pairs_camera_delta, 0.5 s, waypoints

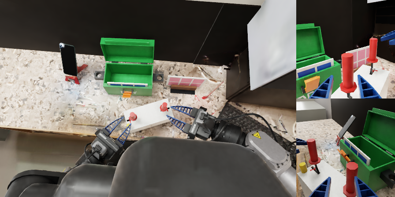R 88 53 717, -87 -37 32, 45 -86 24, 32. L -86 93 730, 64 -76 12, 77 62 -17, 34. Camera 914, 0 -26 -97

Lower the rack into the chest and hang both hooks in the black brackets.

R: position x=+5 y=-7 z=+0 rotation rx=+0.0 ry=+0.0 rz=+0.1 grip=+1 | L: position x=+3 y=+0 z=-1 rotation rx=+0.4 ry=+0.6 rz=-0.9 grip=+1
